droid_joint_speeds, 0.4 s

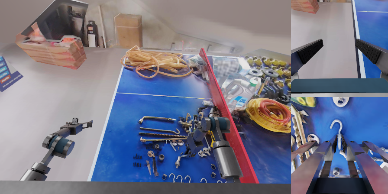R joints 116 -92 -89 -69 -2 95 80, 388 -270 19, 0 0 -100, -98 -17 0, 13. L joints -81 -90 103 -100 16 46 -20, 570 401 101, 72 2 -69, 2 -100 0, 93. Torso joints 138. Base. Camera 54 3 898, 69 -1 -73, 1 -100 2

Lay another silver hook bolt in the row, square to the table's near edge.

[0.00, 0.00, 0.00, -0.03, 0.00, 0.04, 0.00, 0.94, 0.00, 0.00, 0.00, 0.00, 0.00, 0.00, 0.00, 0.01, 0.000, 0.000, 0.000, 0.000]
